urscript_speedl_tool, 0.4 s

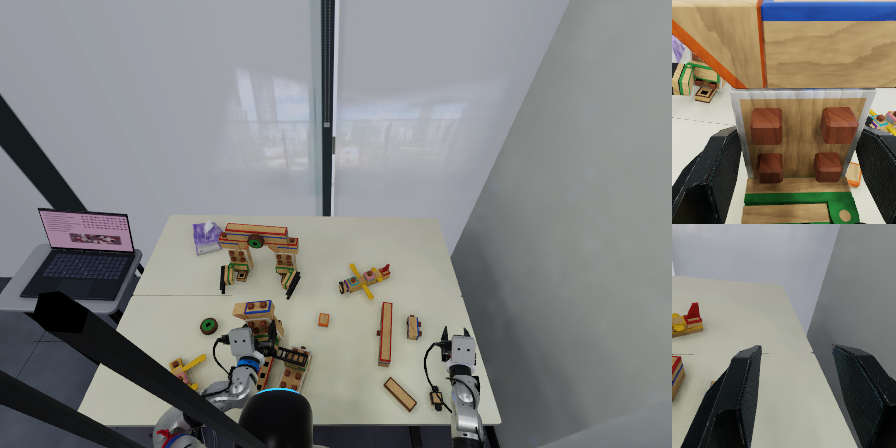R 327 791 368, 19 13 97, 97 -17 -16, 41. L -175 791 381, 6 19 98, 98 -22 -1, 63. Camera 1000, 2 73 68, 100 -2 0

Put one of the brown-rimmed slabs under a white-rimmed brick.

speedl(in_tool([-0.025, -0.027, -0.016, 0.03, -0.31, 0.15]), a=5) # right
rq_move(127) # right
speedl(in_tool([-0.004, 0.111, 0.013, -0.21, -0.02, -0.02]), a=5) # left
rq_move(186) # left
